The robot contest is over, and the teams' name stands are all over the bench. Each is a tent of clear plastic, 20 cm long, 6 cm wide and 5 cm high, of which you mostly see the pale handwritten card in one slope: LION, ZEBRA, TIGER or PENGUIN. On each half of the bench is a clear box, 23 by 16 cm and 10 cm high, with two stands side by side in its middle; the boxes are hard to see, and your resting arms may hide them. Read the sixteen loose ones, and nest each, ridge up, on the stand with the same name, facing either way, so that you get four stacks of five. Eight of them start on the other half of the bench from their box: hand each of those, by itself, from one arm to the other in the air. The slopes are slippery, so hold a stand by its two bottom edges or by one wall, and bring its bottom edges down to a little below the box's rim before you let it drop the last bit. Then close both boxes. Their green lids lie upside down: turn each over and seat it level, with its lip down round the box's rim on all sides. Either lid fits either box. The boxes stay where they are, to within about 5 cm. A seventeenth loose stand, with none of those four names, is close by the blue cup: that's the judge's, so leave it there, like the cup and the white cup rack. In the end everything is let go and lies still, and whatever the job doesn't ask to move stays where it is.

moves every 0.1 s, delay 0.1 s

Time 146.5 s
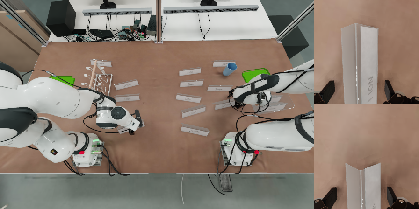C569 R646735343500600500523500403088e639569291 L448735292499600500531500405089e396570278

hold
hold
hold
hold
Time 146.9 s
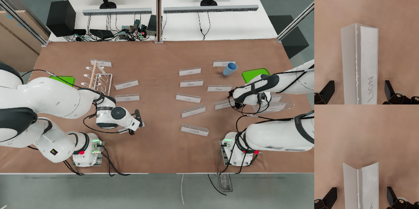C569 R646735342500600500523500403088e639569291 L448735292499600500531500405089e396570278

L500500500500500500460
L500500500500500500460
L500500500500500500460
L500500500500500500460
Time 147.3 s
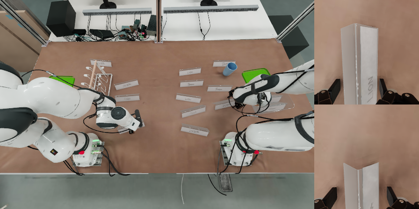C569 R646735342500600500523500403088e639569291 L449735292499600500531500405067e396570278

L500500500500500500460
L499500500500500500460
L500500500500500500460
hold
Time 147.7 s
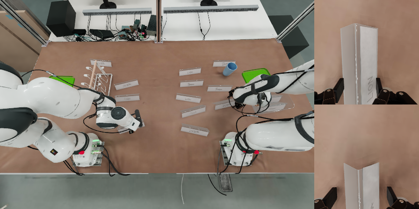C569 R646735343500600500523500403088e639569291 L449735292499600500531500405061e395570277

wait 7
L499478500
L499457500
L498438507500498500490e443483410
L496423515502495499490e430486399
L496418526503490498490e429492406
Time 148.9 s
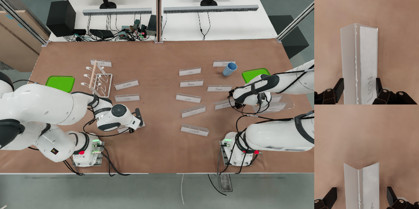C569 R646735343500600500523500403088e639569291 L449728292498600497533498406061e390568268

L499419533503485498490
L501427535502482497490
L505435537499480497490
L508440538497479497490
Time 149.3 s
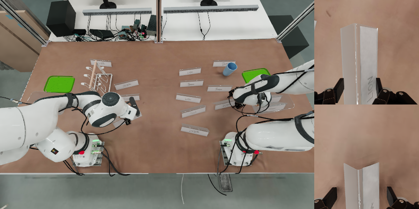C569 R646735343500600500523500403088e639569291 L446705303498600503546504411061e373567245

L510442538496478497490
L511441540496478497490
L511440541496479498490
L507443546497479499490
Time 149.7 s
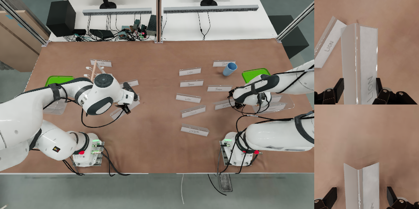C569 R646735343500600500523500403088e639569291 L445689315499600502564502423061e370568238

L503446550497478499490
L498460551497480499490
L494473550497482499490
L494484546496484499490
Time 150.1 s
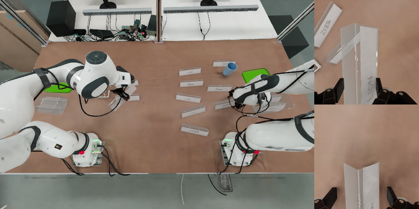C569 R646735343500600500523500403088e639569291 L443674329499600503579503439061e372568238

L492494545496485499490
L491498546495485499490
L490501546495486499490
L487501546495486498490
